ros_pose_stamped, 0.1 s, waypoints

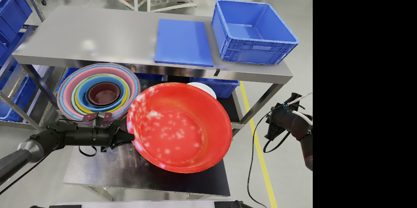R 301 -436 230, 66 -30 -69, 58 -38 72, 18. L 229 74 171, 15 -89 -44, -16 41 -90, 3. Camera -14 8 701, 60 -4 -80, -1 -100 4
right_pose: {position: {x: 0.3012, y: -0.4356, z: 0.2298}, orientation: {x: 0.799, y: 0.456, z: 0.228, w: 0.319}}
right_gripper: {position: 0.0176}
left_pose: {position: {x: 0.2286, y: 0.0736, z: 0.1710}, orientation: {x: -0.111, y: 0.841, z: -0.530, w: 0.021}}
left_gripper: {position: 0.0029}

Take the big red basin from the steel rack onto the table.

right_pose: {position: {x: 0.3015, y: -0.4362, z: 0.2300}, orientation: {x: 0.799, y: 0.458, z: 0.225, w: 0.319}}
right_gripper: {position: 0.0182}
left_pose: {position: {x: 0.2265, y: 0.0734, z: 0.1734}, orientation: {x: -0.100, y: 0.841, z: -0.531, w: 0.024}}
left_gripper: {position: 0.0000}
